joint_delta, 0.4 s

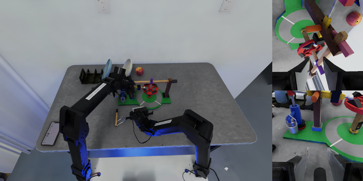R joints 55 111 52 28 39 22, 360 19 64, 89 17 -42, 18 -98 -2, 35. L joints -24 108 95 -32 18 -129, 450 30 193, 46 -58 -67, 88 25 39, 26. Camera -106 49 832, 63 -3 -78, -4 -100 1

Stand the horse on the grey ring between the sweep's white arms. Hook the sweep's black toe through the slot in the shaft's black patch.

R603559644260617679501 L509471467469444629501
